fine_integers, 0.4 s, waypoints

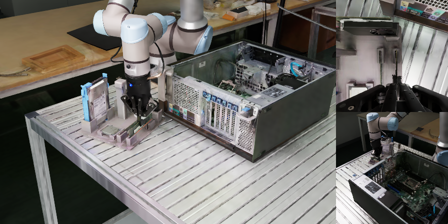R 311 -363 56, -2 6 -100, 95 30 0, 3. Camera 1197 -1065 694, -65 60 -47, 68 74 0
31079,-36336,5616,-18258,-24905,-518,295

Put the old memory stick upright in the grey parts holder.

31108,-36366,5067,-18258,-25072,-376,0
